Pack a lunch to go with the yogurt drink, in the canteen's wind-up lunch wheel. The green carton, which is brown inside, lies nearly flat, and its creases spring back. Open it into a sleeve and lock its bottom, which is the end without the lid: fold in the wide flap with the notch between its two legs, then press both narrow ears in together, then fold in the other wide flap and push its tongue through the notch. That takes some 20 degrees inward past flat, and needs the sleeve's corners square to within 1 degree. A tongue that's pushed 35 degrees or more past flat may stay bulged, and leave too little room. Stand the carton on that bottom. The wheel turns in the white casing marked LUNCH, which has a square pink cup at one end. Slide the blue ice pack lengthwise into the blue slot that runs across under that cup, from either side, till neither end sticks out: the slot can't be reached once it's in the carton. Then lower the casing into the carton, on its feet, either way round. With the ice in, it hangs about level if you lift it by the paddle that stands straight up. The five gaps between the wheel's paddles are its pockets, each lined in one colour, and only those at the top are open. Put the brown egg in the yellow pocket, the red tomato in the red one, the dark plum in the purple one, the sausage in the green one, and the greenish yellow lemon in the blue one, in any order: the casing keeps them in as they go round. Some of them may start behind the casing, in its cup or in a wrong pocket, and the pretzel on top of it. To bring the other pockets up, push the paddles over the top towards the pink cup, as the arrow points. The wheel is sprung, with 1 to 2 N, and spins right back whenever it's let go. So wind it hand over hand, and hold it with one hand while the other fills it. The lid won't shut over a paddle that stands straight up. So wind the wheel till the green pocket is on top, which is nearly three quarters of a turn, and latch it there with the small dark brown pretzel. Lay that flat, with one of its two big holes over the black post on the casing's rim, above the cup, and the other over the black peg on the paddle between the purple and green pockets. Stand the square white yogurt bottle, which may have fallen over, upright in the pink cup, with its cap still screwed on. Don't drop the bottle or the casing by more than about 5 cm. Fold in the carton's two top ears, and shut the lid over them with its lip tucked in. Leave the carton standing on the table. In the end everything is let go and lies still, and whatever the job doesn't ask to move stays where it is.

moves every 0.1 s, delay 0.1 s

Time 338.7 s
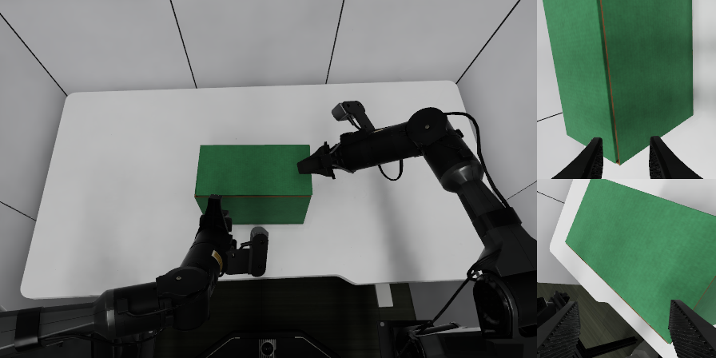C566 R523653323425565509561565545059 L482661299510571570490570430028

hold
hold
hold
hold
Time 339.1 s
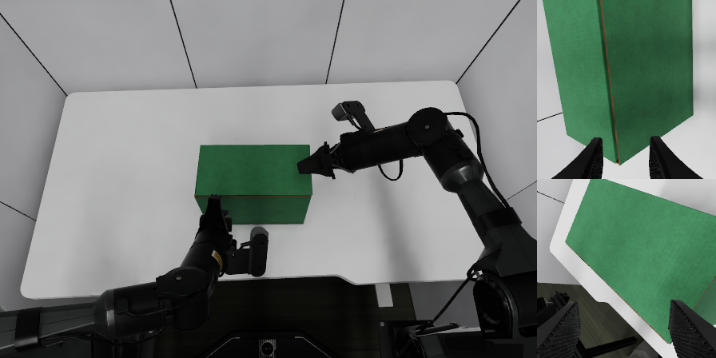C566 R523653323425565509561565545059 L482661299510571570490570430028

done
